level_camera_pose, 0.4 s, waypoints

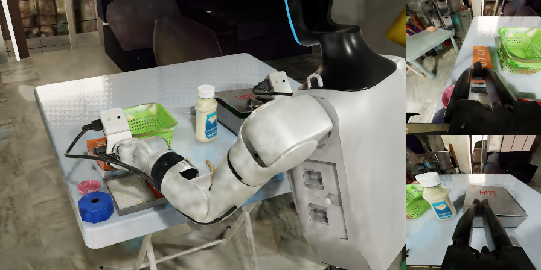R 127 482 1016, -48 21 85, 88 4 48, 16. L -202 508 842, -48 44 76, 86 4 51, 14. Camera 571, 0 48 87, 100 0 0
R532620504452521585588504548016 L449627460452544576586504551014

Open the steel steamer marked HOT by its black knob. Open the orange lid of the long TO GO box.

R540605509449519584585525546011 L455624464445543572584524549011
